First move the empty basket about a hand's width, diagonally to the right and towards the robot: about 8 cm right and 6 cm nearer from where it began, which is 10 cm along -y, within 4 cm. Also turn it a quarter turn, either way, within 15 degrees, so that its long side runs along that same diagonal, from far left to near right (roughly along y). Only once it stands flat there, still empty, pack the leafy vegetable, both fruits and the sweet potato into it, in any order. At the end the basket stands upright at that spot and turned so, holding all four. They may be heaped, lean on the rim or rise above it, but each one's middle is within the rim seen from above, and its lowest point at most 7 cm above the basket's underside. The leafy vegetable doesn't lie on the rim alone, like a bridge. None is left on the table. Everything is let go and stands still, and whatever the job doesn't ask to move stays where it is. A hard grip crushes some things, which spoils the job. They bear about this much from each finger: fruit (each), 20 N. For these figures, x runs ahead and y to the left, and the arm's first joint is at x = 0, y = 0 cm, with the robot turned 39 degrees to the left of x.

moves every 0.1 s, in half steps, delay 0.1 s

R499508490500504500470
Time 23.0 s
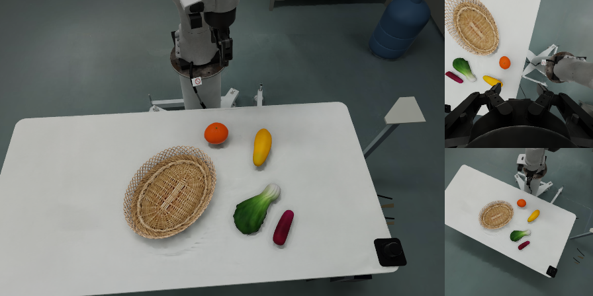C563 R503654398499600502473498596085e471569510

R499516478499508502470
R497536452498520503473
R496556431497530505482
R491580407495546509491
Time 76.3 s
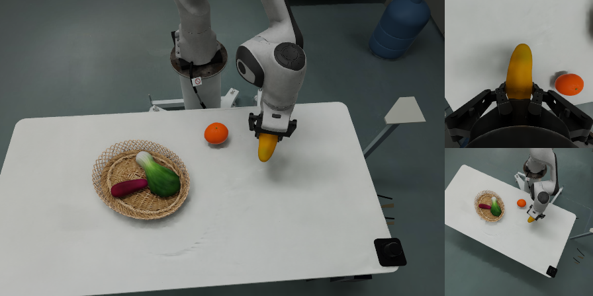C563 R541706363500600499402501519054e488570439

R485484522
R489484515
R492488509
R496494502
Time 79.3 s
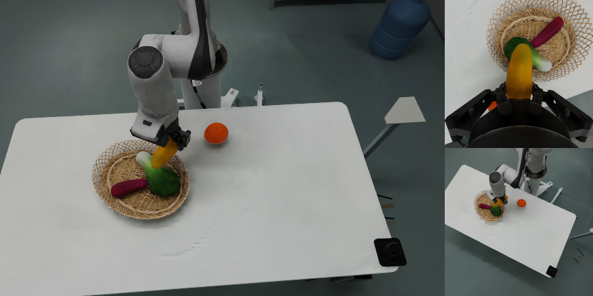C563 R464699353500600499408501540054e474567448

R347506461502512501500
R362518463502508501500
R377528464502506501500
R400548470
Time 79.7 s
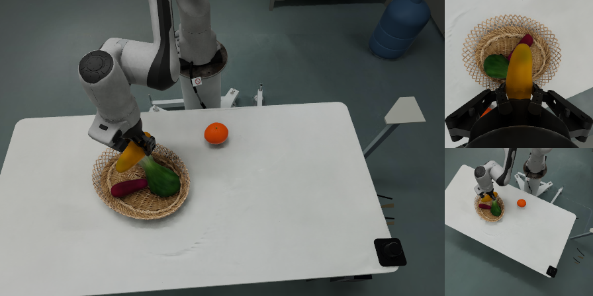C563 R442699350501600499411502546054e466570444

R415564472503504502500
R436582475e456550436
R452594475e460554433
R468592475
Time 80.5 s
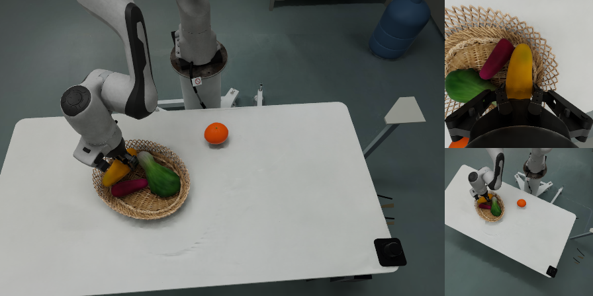C563 R428721348504600502413502549054e454581430

R493508480498498508500
R493508484498498508510
R495508485498500508510
R494508487496500507509
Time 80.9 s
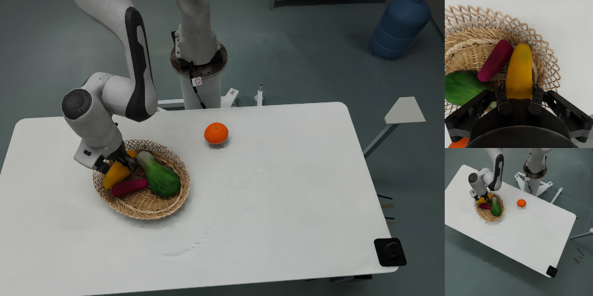C563 R428722347503600501412502548059e454582429

R494506487496500507500
R494504490497500505500
R495502493
R496500495
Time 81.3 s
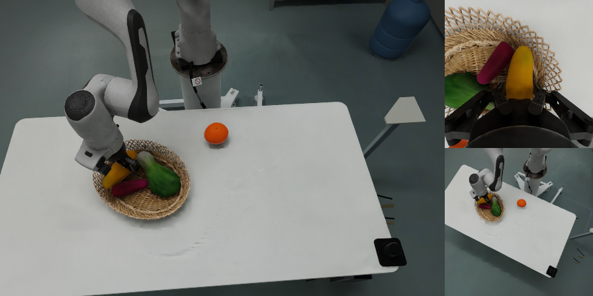C563 R428723346501600500412501548064e454583428

hold
hold
hold
hold
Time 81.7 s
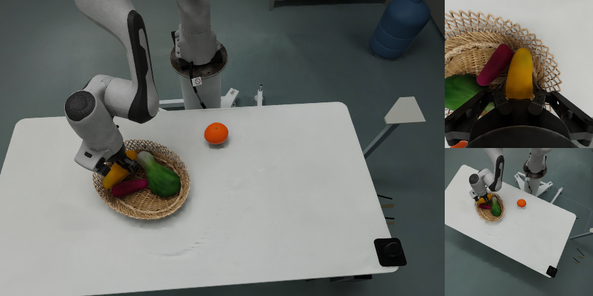C563 R427723345500600500412500548064e454583428

hold
R502486501
R502472501
R503438502
R506406506
R523380516503506499521
R540366527504512498521
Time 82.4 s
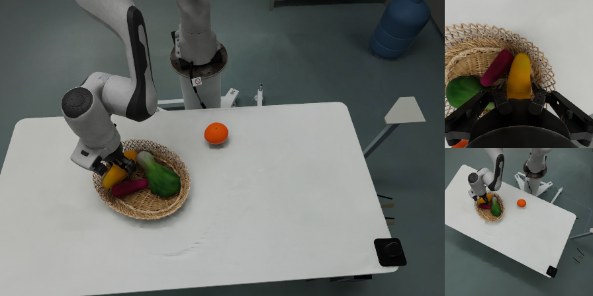C563 R426718343499600498412500548065e455581430

R572382544505520496518
R597404560503524495509
R628438578506530494500
R649462590506536494500
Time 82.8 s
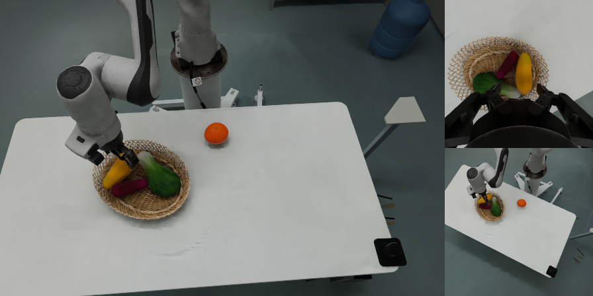C563 R433702344498600498417500556085e462573438

R664476601506542494500
R669480604505546496500
R669482604501550498500
R665484602500552500500
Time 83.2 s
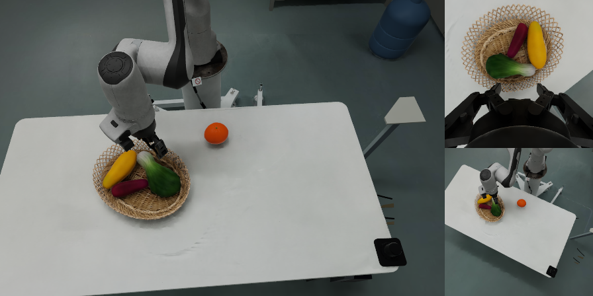C563 R456700353500600501430500571085e472568446

R661490601498550499500
R658494602498548499500
R645506597498542499500
R635516591499538502500
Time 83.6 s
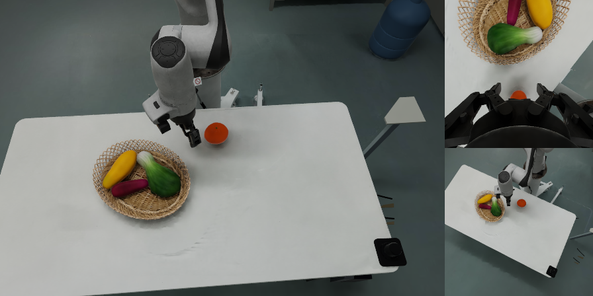C563 R481699363501600501449500586085e481564454

R605536579499528502500
R582552566500520500500
R546556549500512500500
R520558537501508498500
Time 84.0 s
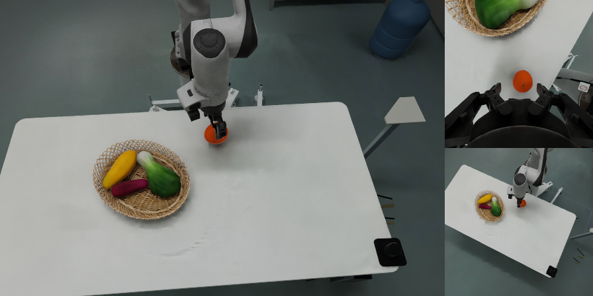C563 R499703371500600500460500592085e486563457

R502544524
R499530518
R494518515
R492510514
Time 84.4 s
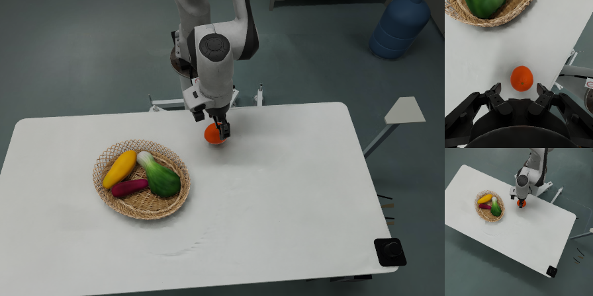C563 R502709374501600500463501593085e485564454

R490508513
R490508513
R490506513
R492506509
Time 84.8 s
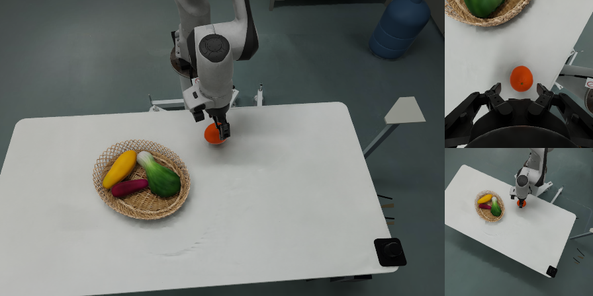C563 R501709374501600500463500593085e485564454

R496504507
hold
hold
hold
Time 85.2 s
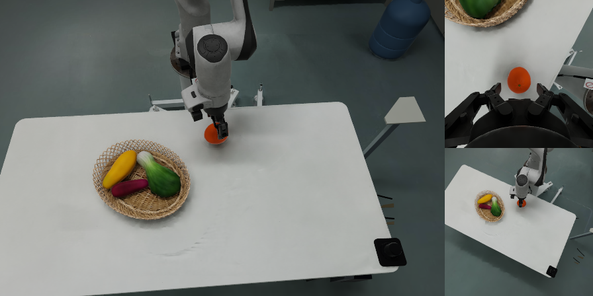C563 R500710375501600500463500593085e485564454

hold
hold
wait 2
R500510500499504502500
R500522500499508502500
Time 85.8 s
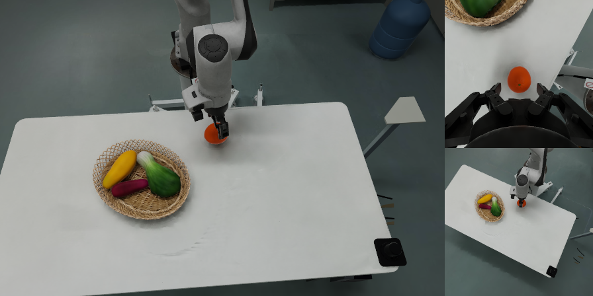C563 R501710375501600500463500593085e484564453

R500552500502508501500
R501578503503508499500
R500586500504506498500
R500588500504504498500
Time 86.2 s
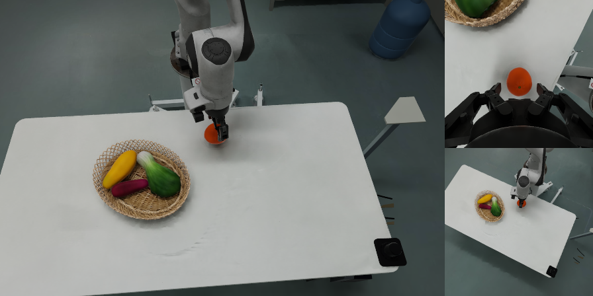C563 R500715375498600499466501594085e483566449

R504572498
R507556492
R507534488
R504520484
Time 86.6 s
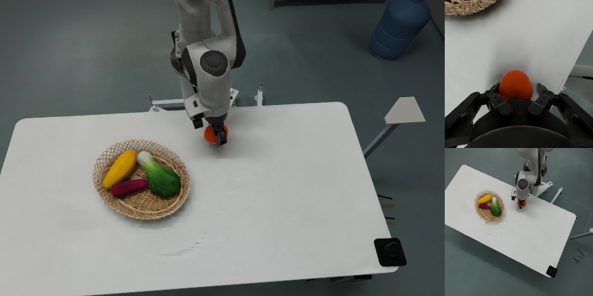C563 R500725377500600500467500594085e479570439

R502510485500502500483
R501508487500502500483
R500506488500500500486
R499508490502500501495
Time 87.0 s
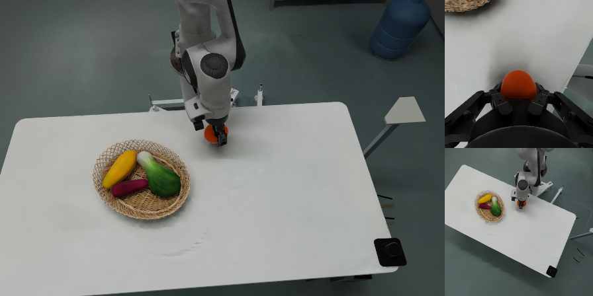C563 R501726376500600500467500595071e479571437

R499508490
R500506493
R500494496
R500478500
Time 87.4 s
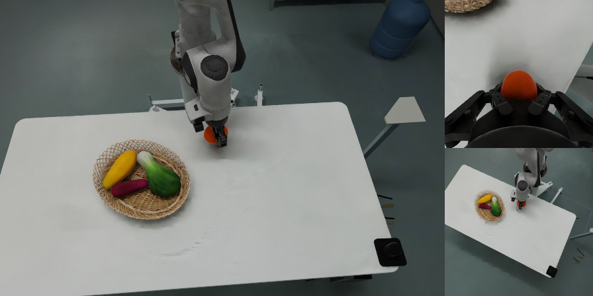C563 R501726375500600500467500595069e479571437

R499450502
R498422503
R495390504
R489366507
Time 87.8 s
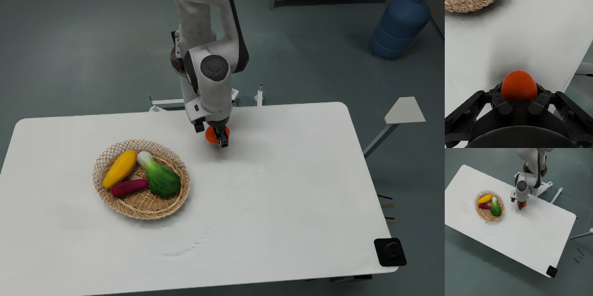C563 R502723374502600501469500595069e480570439

R484374512499496506500
R483392518499496506500
R483428522500496504500
R484460528
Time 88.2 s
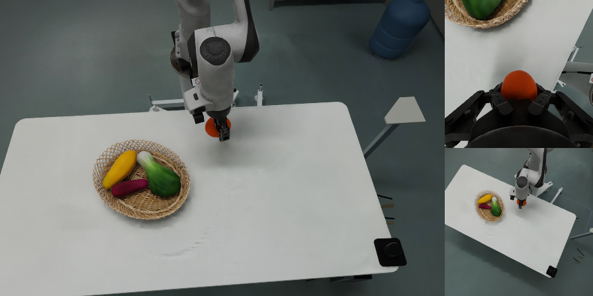C563 R502708372501600500468501595069e484565452

R485480530
R488490530
R489490528
R488488525
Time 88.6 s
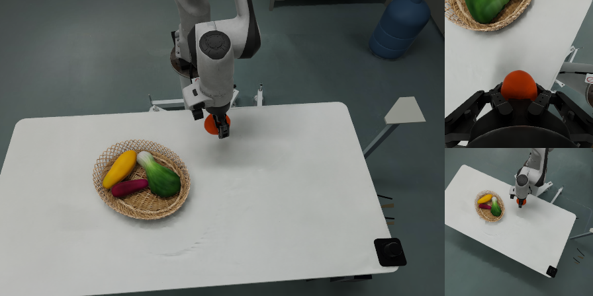C563 R502706372501600500468501595069e486564456

R488488521
R489488515
R495490509
R498494503
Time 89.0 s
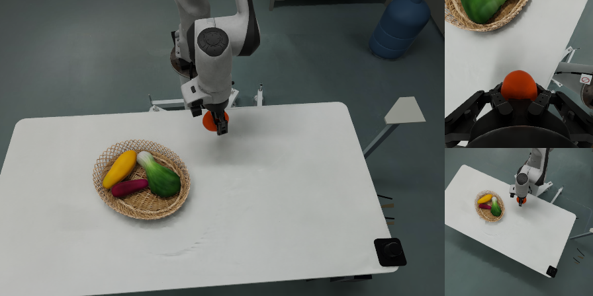C563 R501705375501600501467500594069e487563459

hold
R502502497
R502504497
R502506497
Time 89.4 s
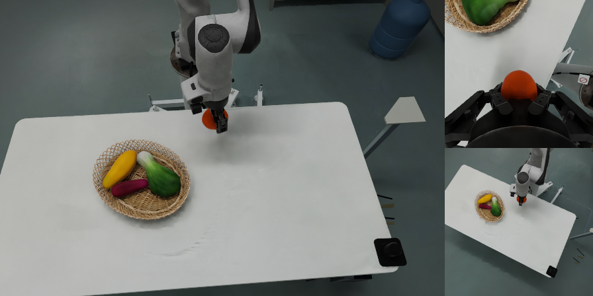C563 R500704376500600500467500594069e487563461

R502506497
R502504497
R502504497
R502504497
R502504497
R502504497
R503502495
R501500494
R501500494
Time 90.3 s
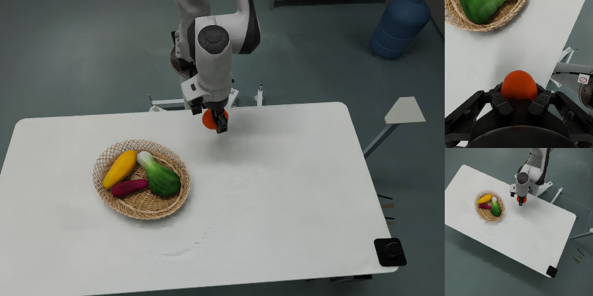C563 R500704376500600501467499594069e487563460

R501498494
R500500496
hold
hold
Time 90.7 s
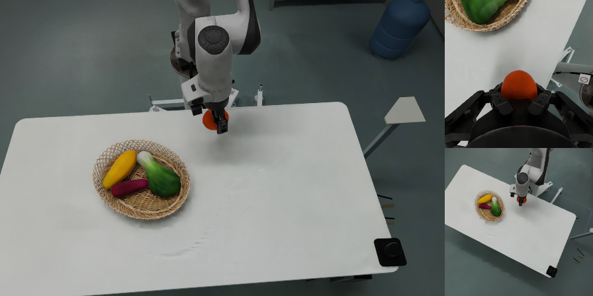C563 R501704375500600501467500594069e487563460

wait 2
R492498491
R483496481499496502500
R466490460499488502500
R449488443499480502500
R429484423502468501500
R415484407503458502500
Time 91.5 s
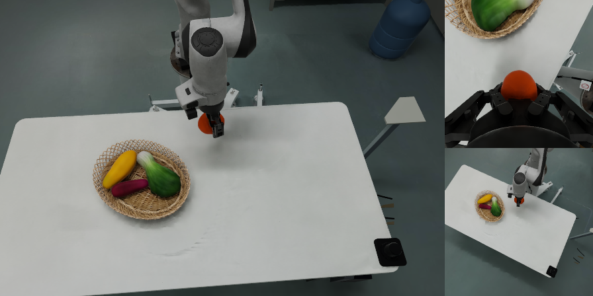C563 R496702370500600499462501593069e485563457

R405484392504448500500
R403486384504440500500
R403490380504434500500
R404492378506430501500
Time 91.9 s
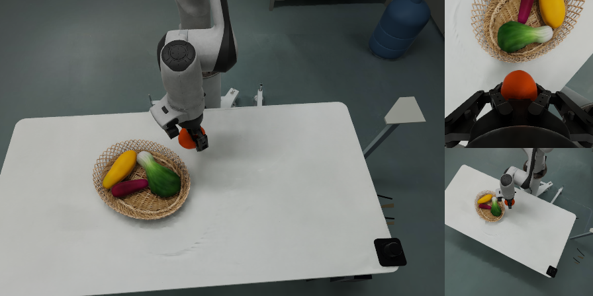C563 R481699355500600498441502580069e479566449

R407496377506428501500
R408500376506426501500
R412506380503432502500
R415510382503436502500
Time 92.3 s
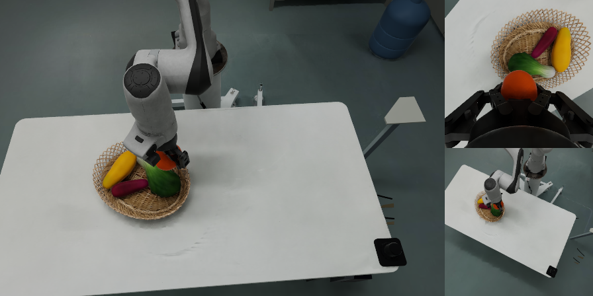C563 R466698338500600499417501555069e469572438

R428524396503446502500
R437532404504452500500
R453552420504460500500
R461566431504464500500
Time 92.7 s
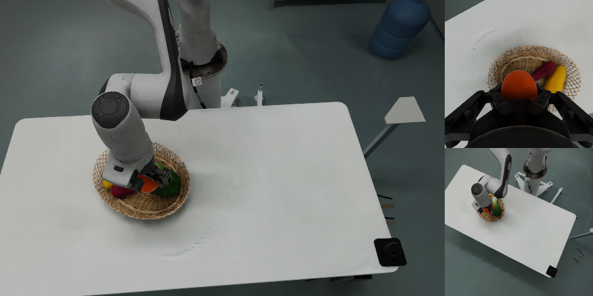C563 R453702324500600499405501532069e461581428

R476580449503472502500
R485590462503480502500e484568440
R496580470501486503500
R504568472498490503500
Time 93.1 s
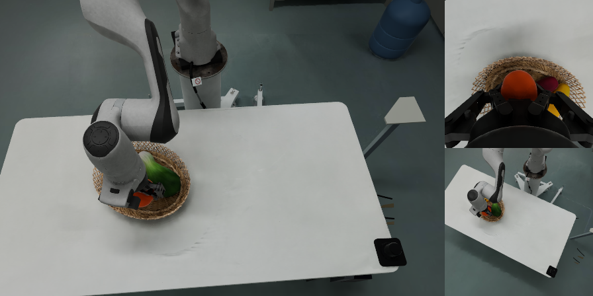C563 R448715319502600501402501521069e456590419

R510546474495494504500
R511530476495494504500
R510510478495496504500
R510500483497496505500
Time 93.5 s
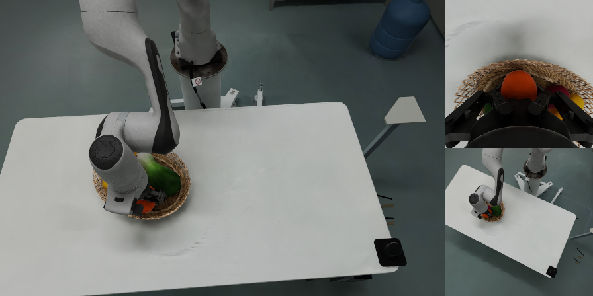C563 R447724318502600501402502519069e455596415

R510496483497496505508
R510496483497496505508
R512496484498496503508
R511496485498496503500
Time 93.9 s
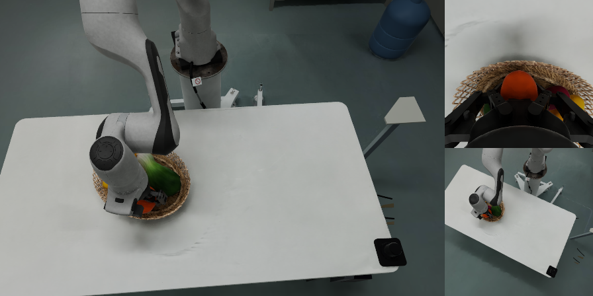C563 R447725318502600501402501518075e455596415

R510496487
R505498491
R502500497
hold
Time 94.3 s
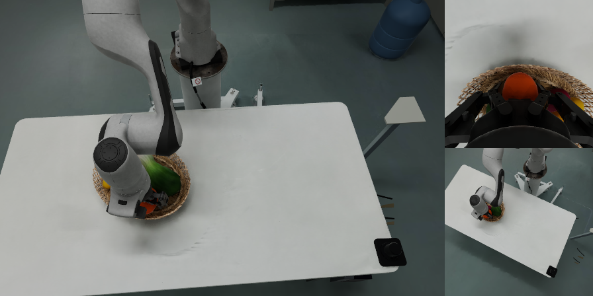C563 R449724316500600501401500516076e456597414

hold
hold
hold
hold
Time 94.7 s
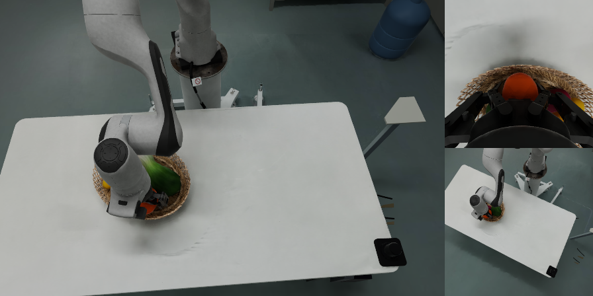C563 R448724316500600501401500517076e456597414

hold
R500486500
R500474500
R502444501
R501418505
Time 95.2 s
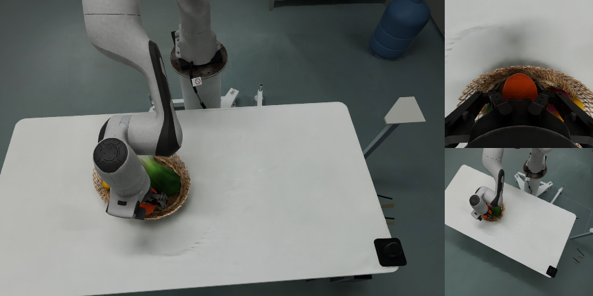C563 R448724315500600500401500517076e456596414

R506380517501500498508
R508350530504500498508
R513338554504500498506
R517336574505500496500
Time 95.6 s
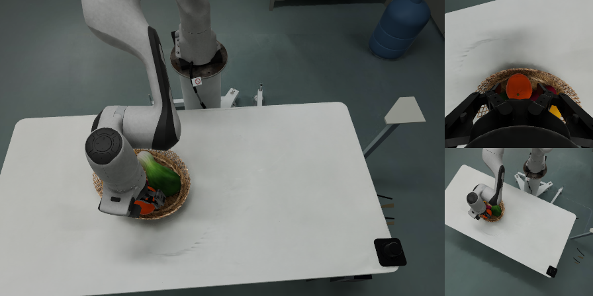C563 R447710313498600498402499518085e458591418

R522360594507498495500
R525384604507496495500
R522420598507496495500
R521444588506496494500
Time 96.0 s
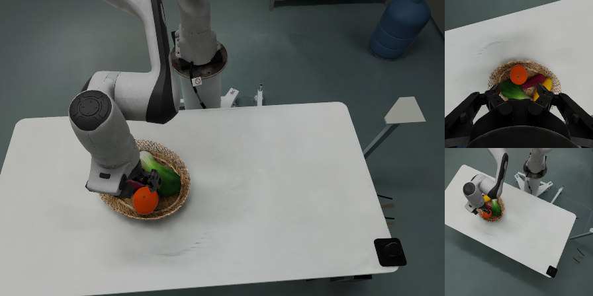C563 R449689318498600497402498519085e461580428

R519470571506496494500
R516486557506496494500
R514494547506496494500
R514496540506496494500
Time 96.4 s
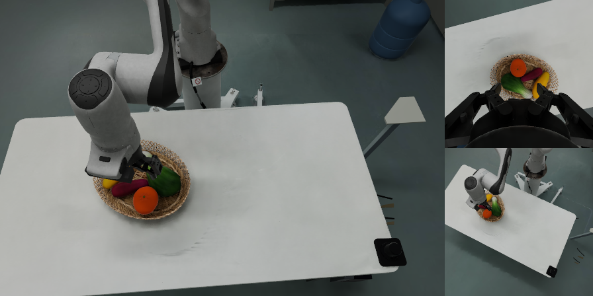C563 R449684323497600498402498519085e464575434

R512496535506496494500
R510492531505496496500
R506492522
R505494512
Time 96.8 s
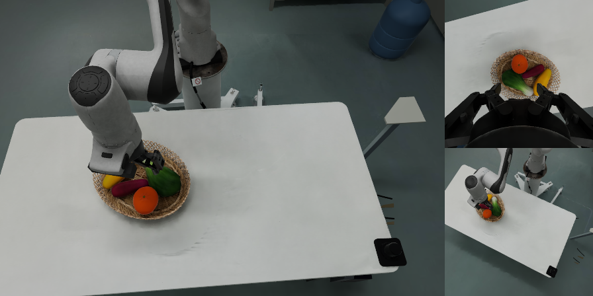C563 R451684327500600500401500517085e464574436

R502496504
hold
R499502497
R498504496
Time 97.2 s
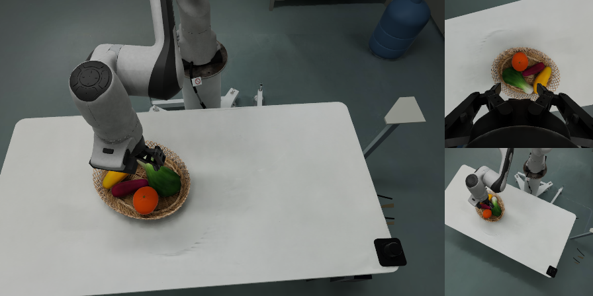C563 R451683329500600500401500516085e465573437

R498504496
R499504495
R499504495
R499504495
R499504495
R499504495
R499504495
R499502495
R499500495
R499500495
R499498495
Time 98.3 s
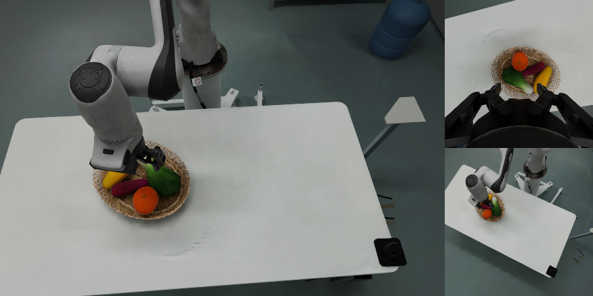C563 R451684329500600501401500517085e465573437

R499498495
R499498495
hold
hold
hold
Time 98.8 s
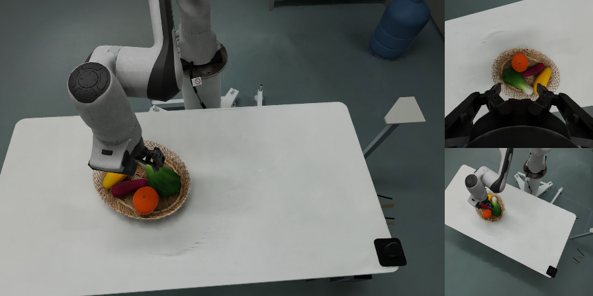C563 R451684328500600500401500517085e465573437

done
